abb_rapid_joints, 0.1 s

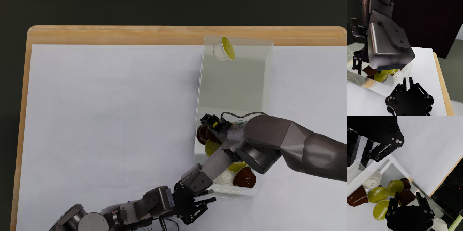R joints 69 38 -115 -94 -13 20 30, 409 -85 74, 32 26 -91, 65 64 41, 52. L joints 3 26 49 -79 -7 -18 -26, 268 -72 75, 26 -93 -26, -96 -27 0, 9. Camera 98 4 1235, 29 0 -96, 0 -100 0
T_ROB_R: MoveAbsJ [68.8,37.5,-114.6,-94.1,-13.3,19.9,30.5], vmax, fine, tool0;
T_ROB_R: g_MoveTo 52.3;
T_ROB_L: MoveAbsJ [2.7,25.5,49.3,-79.1,-7.0,-18.3,-26.3], vmax, fine, tool0;
T_ROB_L: g_MoveTo 9.2;

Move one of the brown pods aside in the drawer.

T_ROB_R: MoveAbsJ [68.8,37.6,-114.6,-93.8,-13.0,19.4,30.6], vmax, fine, tool0;
T_ROB_R: g_MoveTo 67.3;
T_ROB_L: MoveAbsJ [2.7,25.5,49.5,-79.1,-7.0,-18.4,-26.3], vmax, fine, tool0;
T_ROB_L: g_MoveTo 0.0;
